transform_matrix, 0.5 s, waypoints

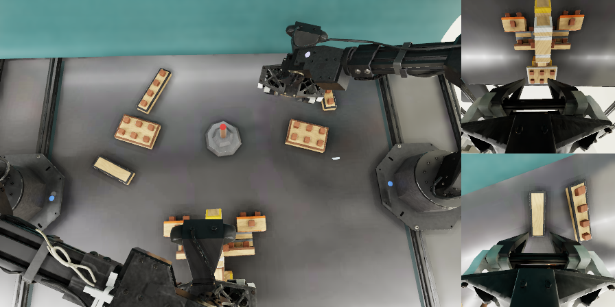R 251 -176 16, 23 -8 -97, -29 -96 1, 51. L -201 30 142, 1 4 -100, 1 -100 -4, 55. Camera -120 -7 704, 29 -2 -96, -3 -100 1
right matrix: 0.929 -0.287 0.232 0.251 -0.275 -0.958 -0.085 -0.176 0.247 0.015 -0.969 0.016; gripper: 0.051
left matrix: 1.000 0.014 0.012 -0.201 0.013 -0.999 0.039 0.030 0.012 -0.039 -0.999 0.142; gripper: 0.055

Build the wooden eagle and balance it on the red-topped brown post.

right matrix: 0.929 -0.287 0.233 0.252 -0.276 -0.958 -0.082 -0.176 0.247 0.012 -0.969 0.019; gripper: 0.000
left matrix: 1.000 0.007 0.006 -0.205 0.007 -1.000 0.028 0.031 0.006 -0.028 -1.000 0.144
